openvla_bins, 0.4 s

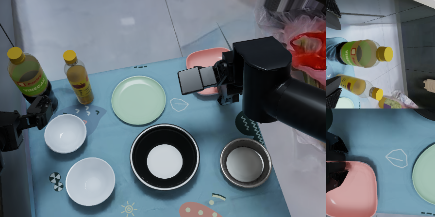R 145 -42 1003, -6 18 98, -21 -96 17, 3. L -297 -27 829, -1 -50 87, 100 -1 1, 82. Camera 921, 0 -42 -91

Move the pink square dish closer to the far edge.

128 128 128 128 128 128 0 129 112 145 128 128 128 255
